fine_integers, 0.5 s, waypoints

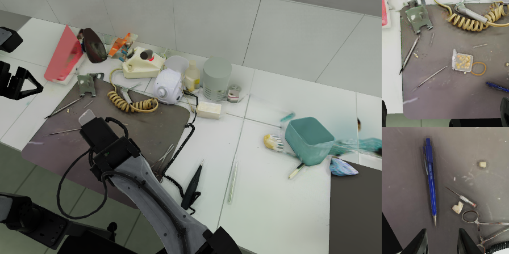R 228 138 105, 16 32 -93, 91 -42 1, 27. L 275 386 307, 47 1 -88, -1 -100 -2, 98. Camera 101 -119 720, 45 18 -88, 38 -93 0
22776,13831,10517,-24594,-15687,-4708,2700,27457,38568,30684,-30354,145,-7509,9820

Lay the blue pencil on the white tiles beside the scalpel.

22129,17038,6970,-24066,-16600,-3950,2679,27460,38568,30688,-30353,146,-7513,9820
